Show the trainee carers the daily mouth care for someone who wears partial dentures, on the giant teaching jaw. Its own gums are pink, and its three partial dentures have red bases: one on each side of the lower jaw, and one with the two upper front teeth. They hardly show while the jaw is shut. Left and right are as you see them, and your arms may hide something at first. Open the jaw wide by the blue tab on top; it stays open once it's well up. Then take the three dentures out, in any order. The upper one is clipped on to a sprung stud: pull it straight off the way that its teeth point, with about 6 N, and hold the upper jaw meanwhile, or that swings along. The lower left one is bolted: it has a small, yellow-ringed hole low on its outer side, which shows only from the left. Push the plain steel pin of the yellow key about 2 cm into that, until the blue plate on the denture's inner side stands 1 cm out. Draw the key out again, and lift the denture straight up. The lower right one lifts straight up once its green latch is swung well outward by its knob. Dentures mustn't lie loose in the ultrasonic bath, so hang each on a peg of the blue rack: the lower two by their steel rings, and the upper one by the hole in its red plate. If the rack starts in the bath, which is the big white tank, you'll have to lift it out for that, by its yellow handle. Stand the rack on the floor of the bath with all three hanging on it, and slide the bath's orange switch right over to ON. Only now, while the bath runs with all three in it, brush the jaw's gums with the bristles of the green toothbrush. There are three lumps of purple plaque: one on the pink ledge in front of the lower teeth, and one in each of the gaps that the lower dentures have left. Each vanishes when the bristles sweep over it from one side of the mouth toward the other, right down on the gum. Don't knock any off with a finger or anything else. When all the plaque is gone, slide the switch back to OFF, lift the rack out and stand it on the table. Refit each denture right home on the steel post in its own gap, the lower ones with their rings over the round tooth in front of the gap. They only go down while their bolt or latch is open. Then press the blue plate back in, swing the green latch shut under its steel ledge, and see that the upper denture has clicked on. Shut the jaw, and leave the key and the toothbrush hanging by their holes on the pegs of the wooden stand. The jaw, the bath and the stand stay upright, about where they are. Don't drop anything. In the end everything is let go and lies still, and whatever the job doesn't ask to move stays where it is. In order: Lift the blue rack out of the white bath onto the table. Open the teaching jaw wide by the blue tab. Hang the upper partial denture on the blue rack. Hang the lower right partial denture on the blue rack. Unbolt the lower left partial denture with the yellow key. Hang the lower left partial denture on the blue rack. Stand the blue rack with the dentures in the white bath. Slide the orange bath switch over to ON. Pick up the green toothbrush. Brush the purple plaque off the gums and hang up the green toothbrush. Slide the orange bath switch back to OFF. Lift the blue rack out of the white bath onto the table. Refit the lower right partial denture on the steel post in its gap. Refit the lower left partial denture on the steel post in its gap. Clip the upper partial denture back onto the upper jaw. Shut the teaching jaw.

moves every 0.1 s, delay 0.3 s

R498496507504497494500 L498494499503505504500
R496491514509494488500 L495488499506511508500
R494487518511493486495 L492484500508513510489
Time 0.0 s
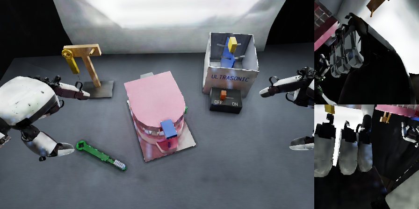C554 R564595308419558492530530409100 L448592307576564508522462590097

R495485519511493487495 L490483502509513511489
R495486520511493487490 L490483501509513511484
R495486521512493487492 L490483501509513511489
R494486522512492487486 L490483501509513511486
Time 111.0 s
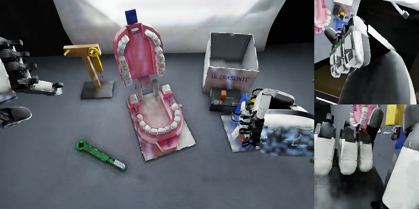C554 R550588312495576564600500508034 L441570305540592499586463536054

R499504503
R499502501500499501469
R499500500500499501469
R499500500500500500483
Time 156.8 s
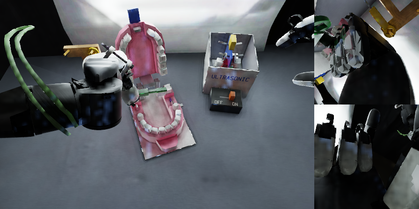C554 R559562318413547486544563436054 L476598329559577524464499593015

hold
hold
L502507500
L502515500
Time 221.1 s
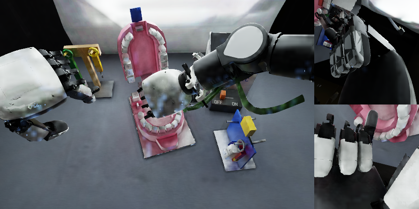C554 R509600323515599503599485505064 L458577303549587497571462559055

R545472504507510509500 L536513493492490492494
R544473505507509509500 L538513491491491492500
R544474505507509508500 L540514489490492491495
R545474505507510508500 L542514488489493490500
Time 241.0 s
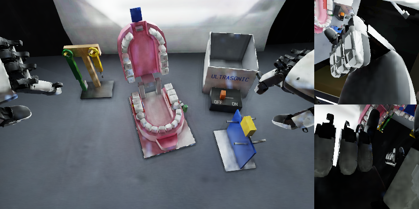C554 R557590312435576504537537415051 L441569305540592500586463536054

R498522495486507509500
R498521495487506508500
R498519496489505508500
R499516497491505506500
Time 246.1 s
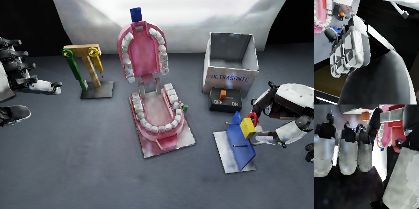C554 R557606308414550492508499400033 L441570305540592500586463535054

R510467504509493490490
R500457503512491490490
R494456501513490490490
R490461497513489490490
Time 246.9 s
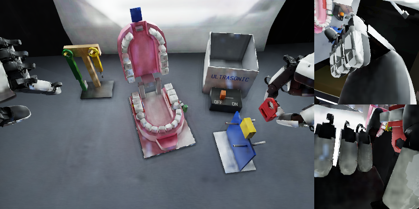C554 R558586309428569490531519407033 L441570305540592500586463535054

R475483494511487492490
R473487495511486492490
R471490494511486493490
R469493496511486493490
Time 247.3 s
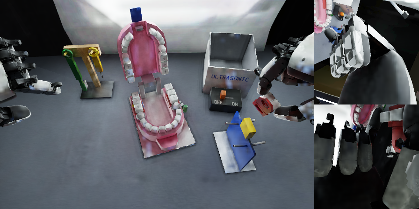C554 R550577307439579490550529419033 L441570305540592500586463535054

R466496495510485493490
R464498496511484492490
R463500497511485492490
R462502497510485493490
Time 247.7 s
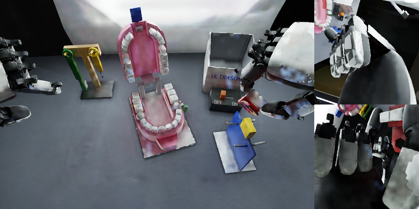C554 R540573305450586493568534435033 L441570305540592500586463535054

R461503496510484493490
R461504497511484493490
R461506498512485493490
R461509498512485493490
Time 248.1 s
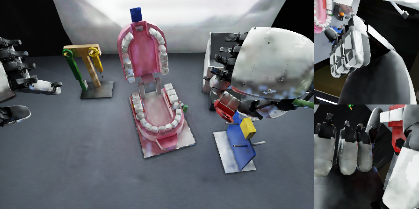C554 R527573304461592498583534456033 L441570305540592500586463535054

R461510496511485493490
R461512495511484493490
R460514495511484493490
R460517495512484494490
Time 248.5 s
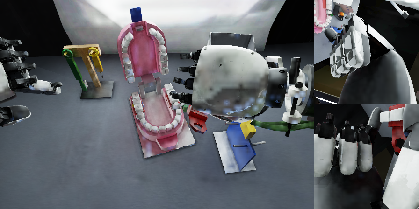C554 R514576304471595507593530479032 L441570305540592500586463535054

R461519494511484494490
R474514494505490497490
R475515494507490497490
R472520494509488496490
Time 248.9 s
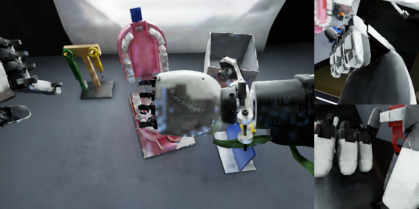C554 R501581303477596518597523503032 L441570305540592500586463535054

R478518495506491497490
R475519493506490497490
R472523494509487497490
R478520496507490497490
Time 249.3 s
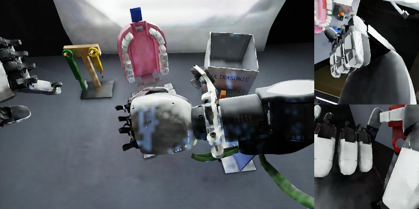C554 R493587301479595524597517517032 L441570305540592500586463535054

R477522494505490497490
R476522496507489498490
R477523496507490498490
R485515495503494499490
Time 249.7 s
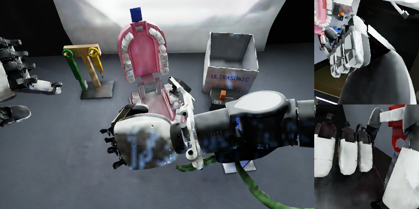C554 R485593300478592531594511532032 L441570305540592500586463535054

R487512496503495499490
R488512499504495499490
R490513500504496499490
R490511499503496499490
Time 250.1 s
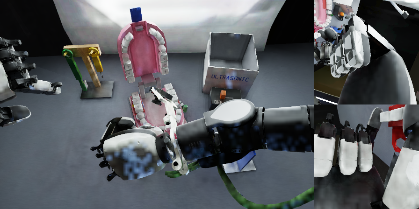C554 R479599299476590536590507542032 L441570305540592500586463535054

R491509498502496499490
R492508498502497500490
R494508499502497500490
R494509498501497499490
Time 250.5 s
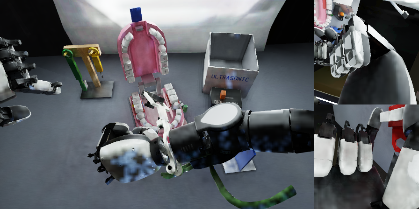C554 R476603300476589540588503547032 L441570305540592500586463535054

R494508499502498499490
R495505499
R497504498
R499502499
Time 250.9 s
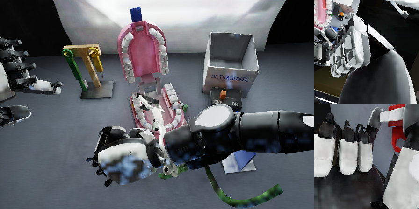C554 R474605300475588541587501549032 L441570305540592500586463535054

hold
hold
hold
R500507500
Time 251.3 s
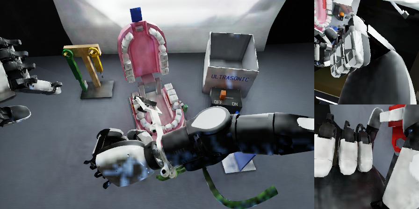C554 R473606299475588541587501550032 L441570305540592500586463535054

R500512501499499501490
R500514500
R500511500
R499508499
R499507499
R499508499
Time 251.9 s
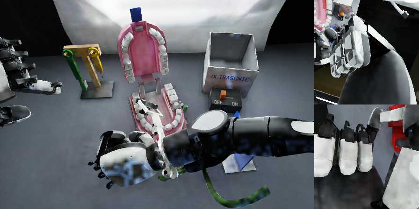C554 R474610300474587541586501550032 L441570305540592500586463535054

R499508499
R499506499
R499503499499500500517
R500501499500500500517
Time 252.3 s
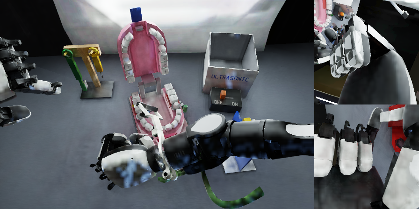C554 R474613300474587541586502550032 L441570305540592500586463535054

R500500499500500501514
R500501499499500500509
R500501499499500500506
R500499500501499500505
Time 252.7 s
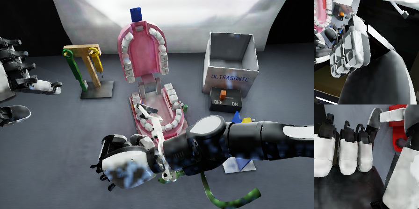C554 R473613300474587541586502550037 L441570305540592500586463535054

R500500500500500500505
R500500501500500500505
hold
hold
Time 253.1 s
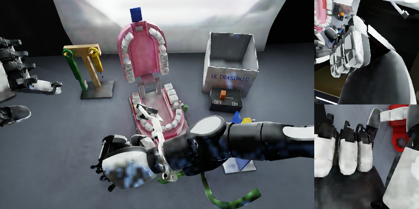C554 R473614300474588541586502551039 L441570305540592500586463535054

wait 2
R504487494499501500500
R508474488
R507475490496507502500
R507485499492514503500
R507495502489516503500
R506497502488515504500
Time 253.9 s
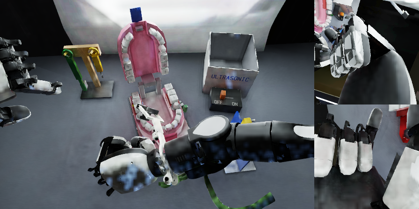C554 R474607296474589538588505548040 L441570305540592500586463535054

R504499500487515505500
R503501499486514505500
R503503498485514504496
R502502499486514504500
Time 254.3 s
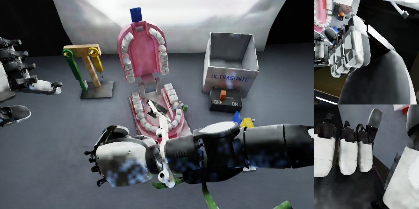C554 R476605298476592530595517526040 L441570305540592500586463535054

R502502498486514504500
R501502497485514505500
R500502497485514505500
R500502498486513505500
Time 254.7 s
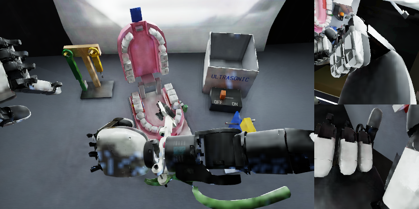C554 R477606299475595518597525503040 L441570305540592500586463535054

R498501497485513505500
R498500498486514505500
R498499498487515505494
R497499497487514504494
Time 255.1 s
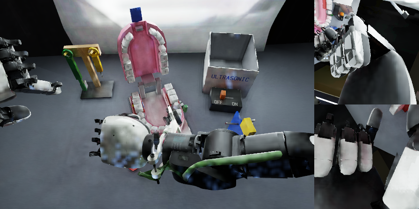C554 R478607299472596504594528479040 L441570305540592500586463535054

R497500497486514504493
R497499498487515504500
R497499499487515503495
R496499498487515502500
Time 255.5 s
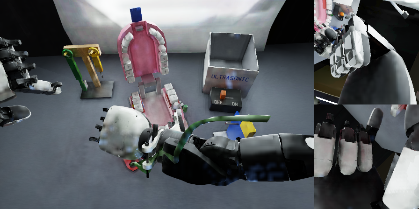C554 R478607300467594494585527455034 L441570305540592500586463535054

R495498498488515502500
R495497499488516502500
R495498501488515501500
R494498502488515501500
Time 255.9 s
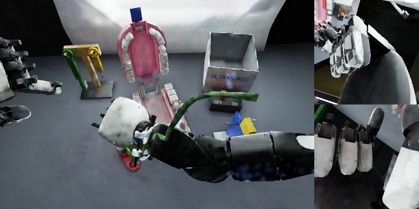C554 R479608300463592486572519434030 L441570305540592500586463535054

R495500504488514501500
R497502505489512501500
R498502505492509500500
R499501503496504500500
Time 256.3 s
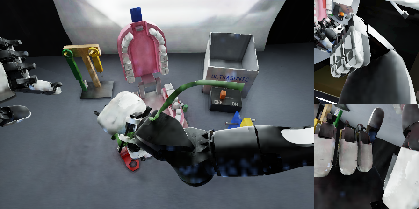C554 R477608300459588479557507418030 L441570305540592500586463535054

R498499501
hold
hold
hold
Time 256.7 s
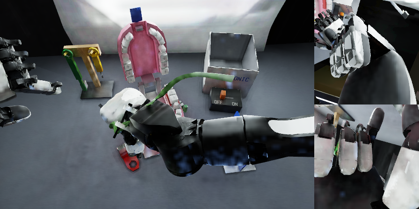C554 R477608302457587476550501413030 L441570305540592500586463535054

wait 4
R497505499
R494509498
R494511496
R495512494
R497508496
R498507498
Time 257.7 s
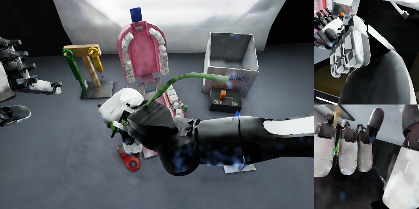C554 R475610302456587476550501413030 L441570305540592500586463535054

R498507498
R498509497
R497509496
R499506497
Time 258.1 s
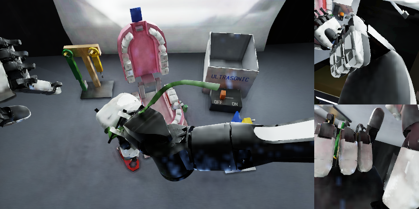C554 R474612301456587476550501414030 L441570305540592500586463535054

R500504498500500499472
R501503499500500499472
R501502499500500500485
R501502500500500500493
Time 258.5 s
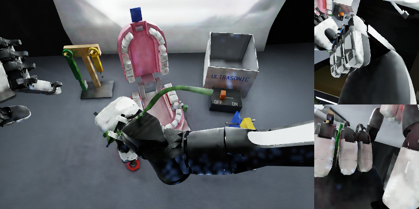C554 R473614300456587475551501414017 L441570305540592500586463535054

R502502500500500499493
R502502499500501499493
R501502500
hold
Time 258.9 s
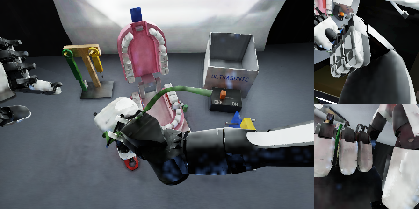C554 R473614300457587475551501414011 L441570305540592500586463535054

hold
hold
hold
hold
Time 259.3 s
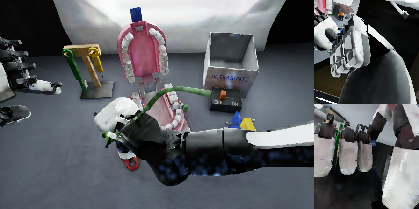C554 R473614300457587476550501414011 L441570305540592500586463535054

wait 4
R501486500 L513499500502493502500
R501471500 L525498499505486504500
R499472500 L522497496503490501500
R499466509508500506493 L519495500503490500496
R505463514513500507493 L517493510506487503500
R508467513512500505493 L519493507504489501500
R507470515512501505493 L520492512503490501500
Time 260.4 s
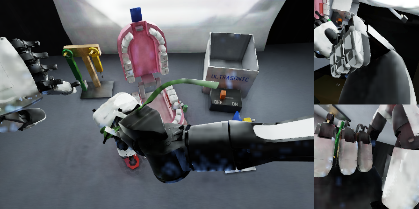C554 R474607300456587477549502413011 L448570306534593512582464546054

R505470518514501506493 L519489522503489502500
R505473516514501506493 L520487523503490500500
R505477516513501506493 L520489523500493500500
R504480516513501505493 L521489525497496500500
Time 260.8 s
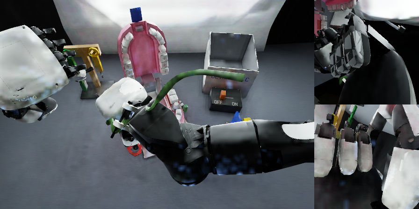C554 R477598306450586492547520414011 L454565313527593526575463555054

R504479517514502505493 L521485529498497501500
R501484510509501504493 L513491519
R501485510509500504493 L516492517496501499493
R500483513511501505493 L516488524496503502493
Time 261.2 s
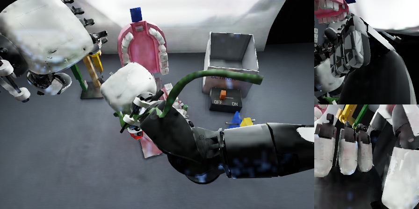C554 R479591312444582508543538418011 L460559323521593529571465561054

R503481517514502505493 L518481532497504503495
R501486512509501504493 L515489519497504501500
R501487511509501504493 L519491516493505497500
R501484514511501505493 L518488523493508502500
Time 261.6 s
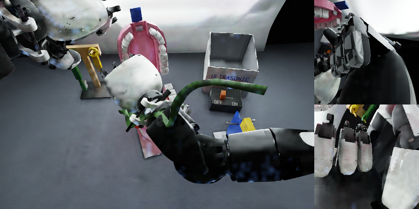C554 R480587317440577520539550423011 L464554333516595527573470561048

R502482517514502505493 L521482530494509502500
R503480519516502507493 L524486530492512502494
R503480520517502508493 L525490531492515504494
R501484515512502505493 L521494523493511502495
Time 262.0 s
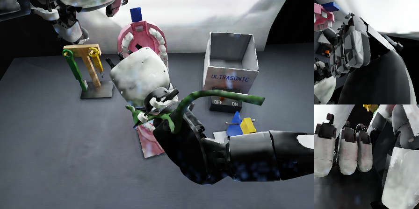C554 R482584322437571532534562429011 L469550341518597517578476557048

R501484514512502505493 L520502523494510503500
R500481514515501508493 L518510528494513506500
R501484513513502506493 L515510525494510504500
R502486513512502505493 L518514523495508505500
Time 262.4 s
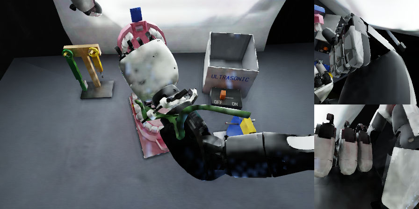C554 R484580329433559545526576440011 L475548351514599507588485545043

R499484512512501507493 L519517523497509508500
R500484512512501506493 L519519522498508508500
R498488508508501504493 L516512513498505505500
R499487509510501505493 L512504505498502502500
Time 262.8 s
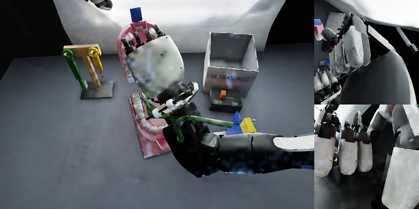C554 R486576334430544556518587453011 L478553361504600501594496534042

R499485511512500506493 L506500501
R501485512513501506493 L502499501
R499489507508501504493
R497490505507501503493
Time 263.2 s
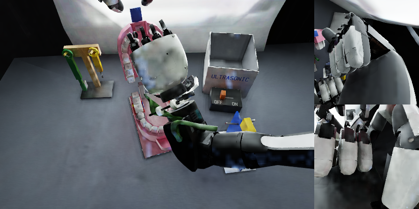C554 R488573338429532562511593465011 L483557365500600499596501529042

R496489505507500503493
R497489505507500503493
R498489505507500503493
R497489505507500503493
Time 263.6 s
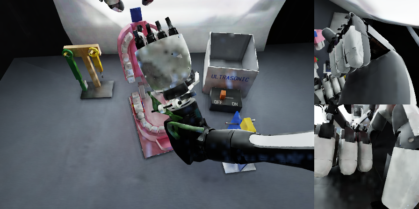C554 R489571341429524566507596473011 L482557365500600499596501529042

R497489505507500504493
R496491503505500503493
R496493501503499501493
R495493499
